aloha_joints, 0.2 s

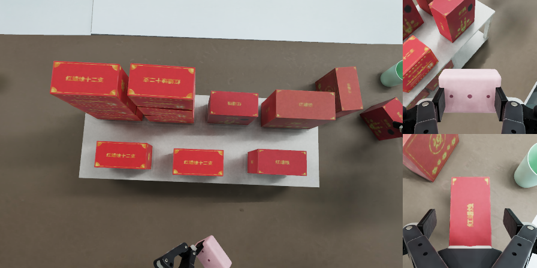R joints -9 15 -19 -110 44 133 -87, 638 -622 129, 41 29 -86, 56 -83 -1, 88. L joints -31 -36 -23 -135 -23 138 14, 310 -19 376, 37 -49 -79, -80 -60 0, 54. Camera 473 13 876, 14 -3 -99, 1 -100 3
[-0.543, -0.634, -0.405, -2.355, -0.393, 2.416, 0.249, 0.62, -0.164, 0.270, -0.324, -1.923, 0.760, 2.317, -1.521, 0.99]

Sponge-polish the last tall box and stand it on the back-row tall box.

[-0.543, -0.634, -0.405, -2.355, -0.393, 2.416, 0.249, 0.16, -0.167, 0.329, -0.313, -1.937, 0.825, 2.367, -1.597, 0.99]
